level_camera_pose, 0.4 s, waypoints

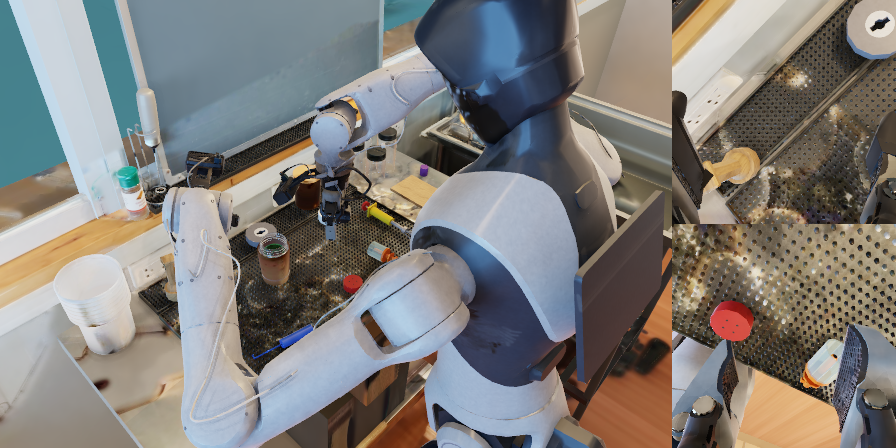R -3 790 925, -2 99 -10, 18 10 98, 58. L -253 720 874, -15 65 74, 98 17 5, 96. Camera 903, 0 64 77, 100 0 0
R499698481498599490518510598058 L437680469485565574598517505096

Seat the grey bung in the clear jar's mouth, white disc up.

R515706487517597485553504585058 L446684484504583556595515471097
